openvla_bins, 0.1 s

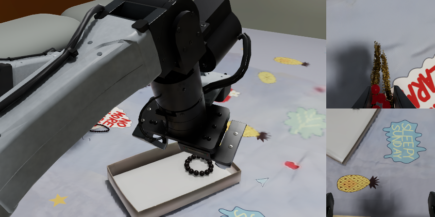R 45 64 503, 19 58 79, 89 24 -39, 97. L -274 -10 1060, -31 39 87, 83 -34 45, 22. Camera 852, 0 -87 -49

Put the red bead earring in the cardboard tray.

128 128 128 128 128 128 255 128 127 128 129 128 128 0
